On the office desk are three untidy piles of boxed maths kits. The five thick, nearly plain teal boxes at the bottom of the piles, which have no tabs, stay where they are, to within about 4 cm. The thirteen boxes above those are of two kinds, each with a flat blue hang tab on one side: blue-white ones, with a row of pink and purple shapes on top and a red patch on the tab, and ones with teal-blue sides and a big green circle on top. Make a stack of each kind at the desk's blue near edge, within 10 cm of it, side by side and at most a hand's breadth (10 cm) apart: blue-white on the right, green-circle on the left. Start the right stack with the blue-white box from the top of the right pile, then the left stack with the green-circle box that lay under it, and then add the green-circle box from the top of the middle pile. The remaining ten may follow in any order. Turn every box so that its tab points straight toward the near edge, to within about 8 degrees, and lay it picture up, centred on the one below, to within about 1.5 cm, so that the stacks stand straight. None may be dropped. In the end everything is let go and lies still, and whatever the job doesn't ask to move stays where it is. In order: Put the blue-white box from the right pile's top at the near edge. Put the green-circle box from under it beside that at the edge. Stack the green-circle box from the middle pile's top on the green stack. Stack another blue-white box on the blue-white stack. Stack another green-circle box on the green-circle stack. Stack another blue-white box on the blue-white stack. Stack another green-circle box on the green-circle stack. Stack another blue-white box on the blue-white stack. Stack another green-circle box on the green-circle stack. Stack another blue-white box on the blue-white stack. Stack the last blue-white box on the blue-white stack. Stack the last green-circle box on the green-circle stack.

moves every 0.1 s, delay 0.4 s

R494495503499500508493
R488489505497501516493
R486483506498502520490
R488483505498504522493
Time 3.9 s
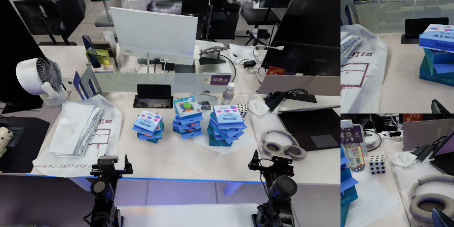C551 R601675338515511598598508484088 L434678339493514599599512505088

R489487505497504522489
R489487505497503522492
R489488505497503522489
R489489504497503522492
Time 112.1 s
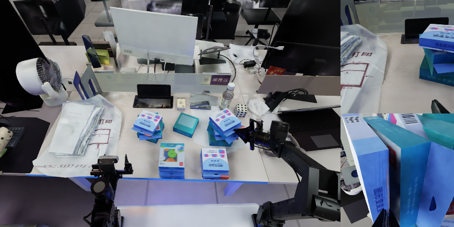C551 R575679370431538562519592464002 L434678339493514599599512505088

R504449493510505505499
R507448485511508507499
R505468489507506505499
R502488497502502503499
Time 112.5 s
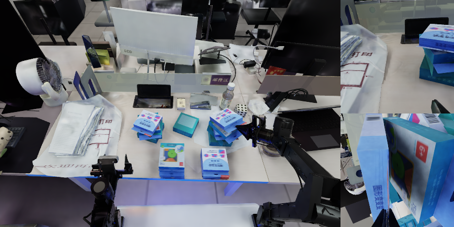C551 R575669371432536564518593467002 L434678339493514599599512505088

hold
hold
hold
hold
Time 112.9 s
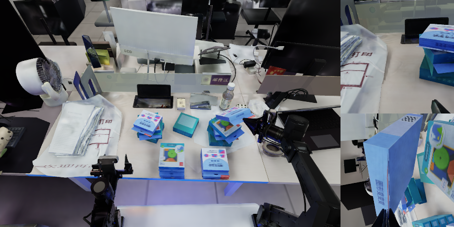C551 R577653367435523572511597478002 L434678339493514599599512505088

R492502488500504500499
R483503476500507500499
R488500483500506500499
R490500485500508500499
R487503479499511500499
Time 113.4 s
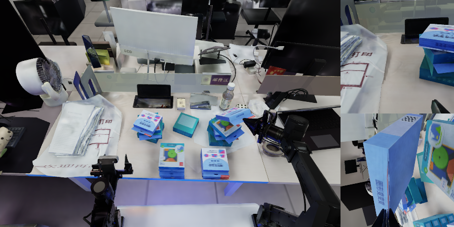C551 R577653366435524572509597477002 L434678339493514599599512505088

R482502472499512500499
R492503484499510500499
R493505485498512500499
R488506479498515500499
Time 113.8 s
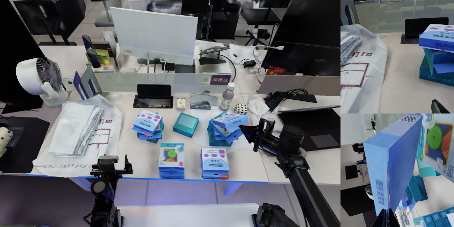C551 R572654359439524576508597476002 L434678339493514599599512505088

R486504475499516501499
R488509478498517501499
R488513480498518500499
R488514480498518500499
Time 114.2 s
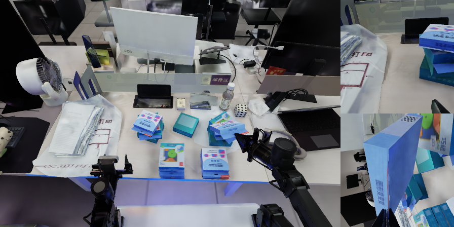C551 R565655349447524582506597475002 L434678339493514599599512505088

R498507489500515500499
R499512491500512501499
R493519488499510501499
R487525484498509500499
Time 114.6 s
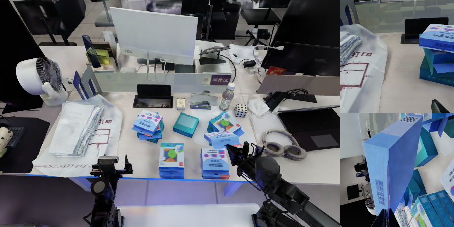C551 R554659335459526587502596472002 L434678339493514599599512505088

R496513491500509501499
R504517493499507501499
R506525492497506501499
R505531491495504499499
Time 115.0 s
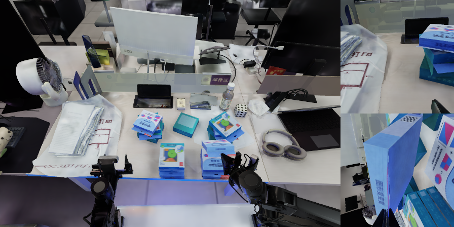C551 R549665329467529590500595469002 L434678339493514599599512505088

R505519495498504499499
R505514497499504500499
R506515497499504500499
R506516497498503499499
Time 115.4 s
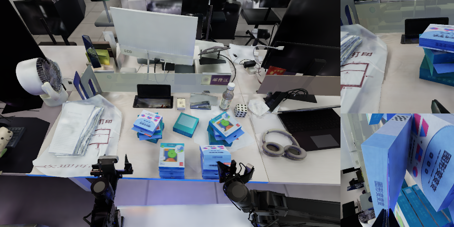C551 R547674324470533590497594465001 L434678339493514599599512505088

R505512498499503499499
R504509499
R504507499
R504506500
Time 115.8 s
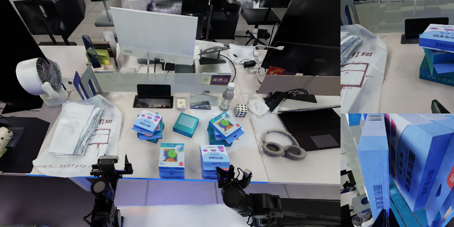C551 R547682322471537588497592460002 L434678339493514599599512505088

R504505501502502499499
R504505502502503499499
R504505502502503499499
R504503502502502499499
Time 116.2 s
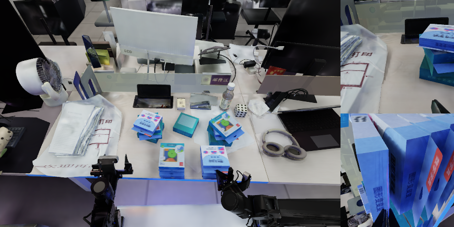C551 R548686321471540587497590458002 L434678339493514599599512505088

R505500502503502499499
R504499502502502499499
R504499502502502498499
R504498502502502498499
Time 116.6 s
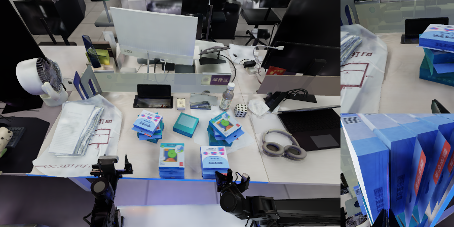C551 R548689320471541587497590457002 L434678339493514599599512505088

R504498502502502499499
R504498502502502499499
R503498502
R502499501
hold
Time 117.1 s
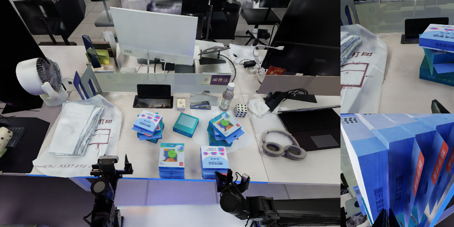C551 R548689320472540587497590457002 L434678339493514599599512505088

hold
hold
hold
R500500500500500500514
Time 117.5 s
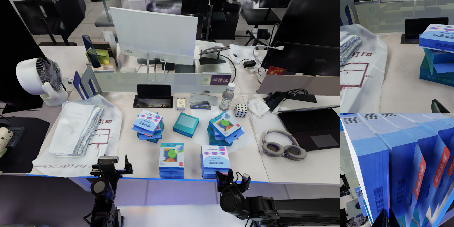C551 R548689321473539588497591458002 L434678339493514599599512505088

R500500500500500500508
R500500498500500500505
R500500497
R503494487500500500505
R506489477500500500505
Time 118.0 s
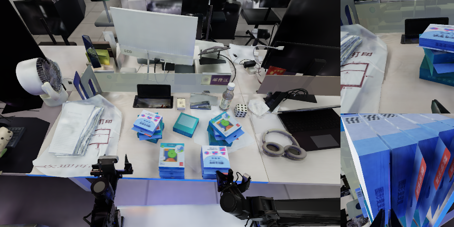C551 R549689321473539588497591459007 L434678339493514599599512505088

R516478491500498499500
R524470509500496499500
R523478520500492498500
R520494523499487494500
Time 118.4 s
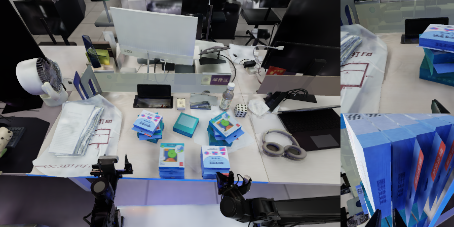C551 R548687317472539588497591459012 L434678339493514599599512505088

R516501524500484494500
R504500515501484496500
R502500514501481497500
R508501520501481497500
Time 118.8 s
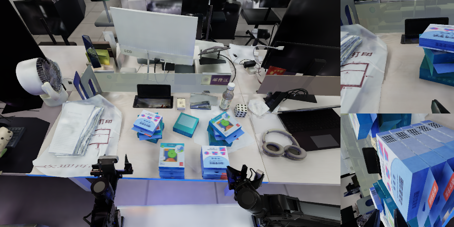C551 R559677322471538588495591459014 L434678339493514599599512505088

R510500524502479498500
R508499524503477499500
R510496525504477499500
R512494526506479499500
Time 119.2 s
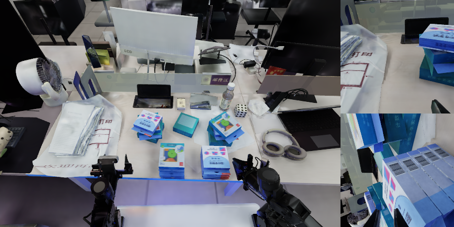C551 R567678332464542583504590457014 L434678339493514599599512505088

R514495526506482499500
R514496524506485500500
R511497521505488500500
R508497516505490500500
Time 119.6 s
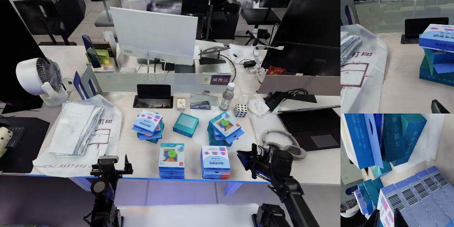C551 R574682343450546573515588455014 L434678339493514599599512505088

R506496513505492501500
R503496509504493502500
R501496507503494502500
R501495506503495502500
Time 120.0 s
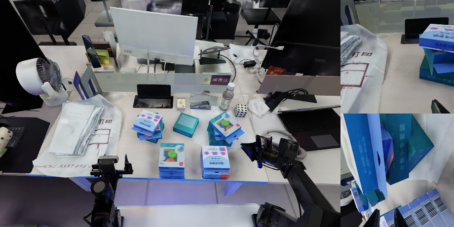C551 R581684353441546566522588458014 L434678339493514599599512505088

R500496505502495502500
R500495504502495503500
R500495504502495503500
R500496504503496503500
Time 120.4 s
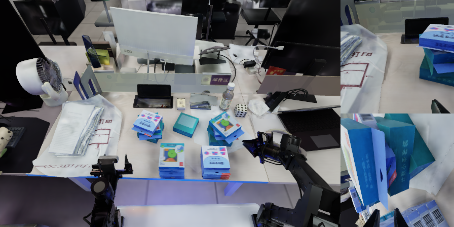C551 R584684357439546564525588460014 L434678339493514599599512505088

R498495503503496503500
R496494501503497503500
R496493500503497503500
R495493499503497503500
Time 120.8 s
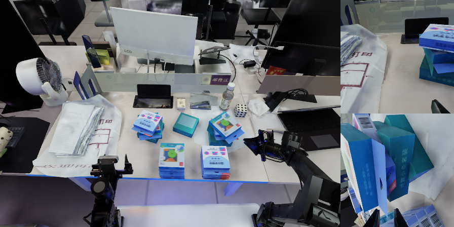C551 R586685359437547562526588460014 L434678339493514599599512505088

R495493499503497503500
R495493499503497503500
R497495500502498502500
R499497500
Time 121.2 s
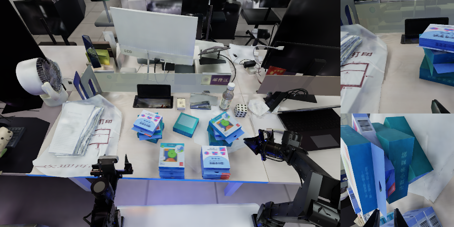C551 R587685360437547562526588460014 L434678339493514599599512505088

R499498500
hold
hold
hold
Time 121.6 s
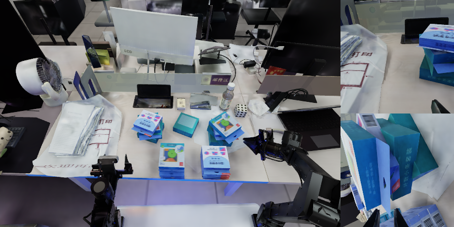C551 R585684360435544562525589462014 L434678339493514599599512505088

hold
R494505505
R489510510
R489513511
R492512510
R495508509
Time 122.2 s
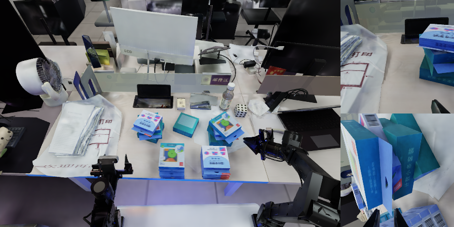C551 R585684360434543562525590463014 L434678339493514599599512505088

R497505508
R498504507
R498503507
R499499506
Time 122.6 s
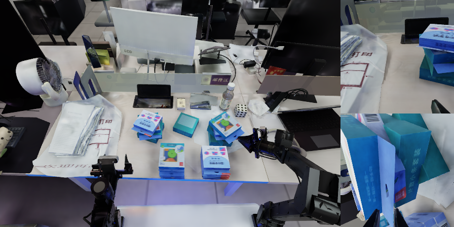C551 R580686363433542561524590464014 L434678339493514599599512505088

R500497505
R501496504
R500495504
R499499505
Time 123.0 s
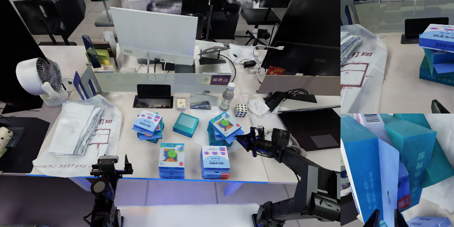C551 R578687365433543561524590464014 L434678339493514599599512505088

R498503506
R498505507
R498504508
R500503506499502500486
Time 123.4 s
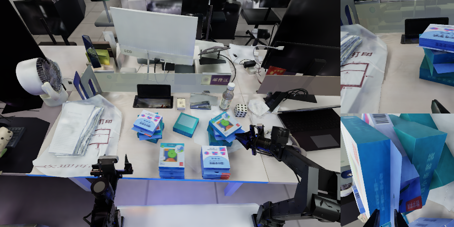C551 R578685366433542561524590464014 L434678339493514599599512505088

R502501504500502500486
R502501503
R502500502
R502501502
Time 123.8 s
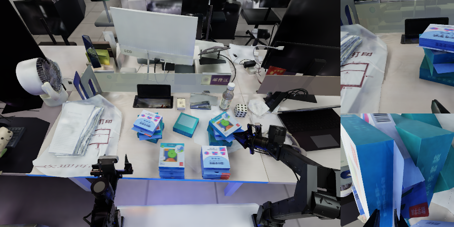C551 R576686368433543561524590463014 L434678339493514599599512505088

R502501502
R502501501
R501501501
hold
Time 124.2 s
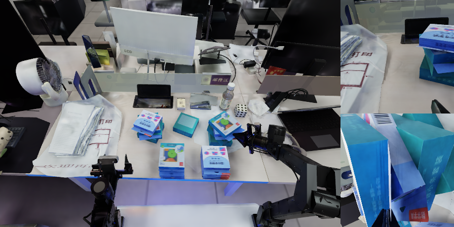C551 R575686369433542561523590463002 L434678339493514599599512505088

hold
hold
hold
R501489499
R501478498
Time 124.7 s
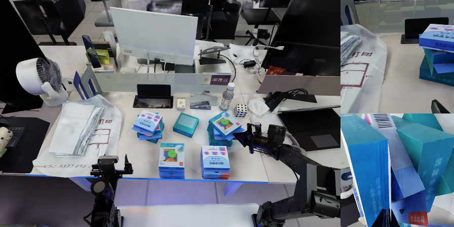C551 R576686369434543562524590463002 L434678339493514599599512505088

R500460499505499502499
R499450500509499505499
R502445493513503509499
R505444485514506510499
R503464489509504507499
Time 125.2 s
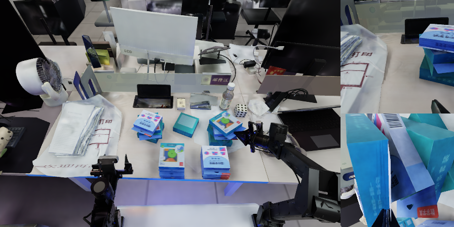C551 R576681369434542563524590464002 L434678339493514599599512505088

R499484496504500504499
R498497498
R498497499
R497496499
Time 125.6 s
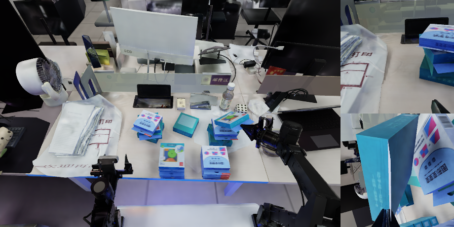C551 R578662366436527572514596476002 L434678339493514599599512505088

R497496499
R498497499
R499497499
R499498500
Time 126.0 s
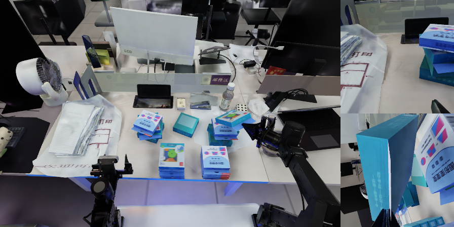C551 R578661366436525573512597477002 L434678339493514599599512505088

hold
hold
R486498495500502500499
R472498490500504500499
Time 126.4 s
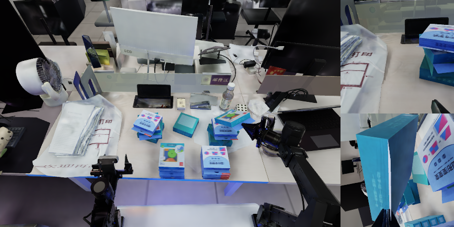C551 R578660365435524572511597478002 L434678339493514599599512505088

R479499493500505500499
R482501495499507500499
R477502493499509500499
R469500490499509501499
R482500496499508501499
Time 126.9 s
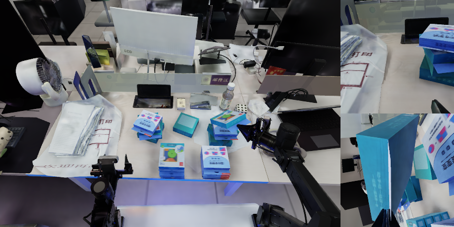C551 R572659363435523572512597479002 L434678339493514599599512505088

R484500496499509500499
R477501493499511500499
R471500490499511500499
R485502496498510500499
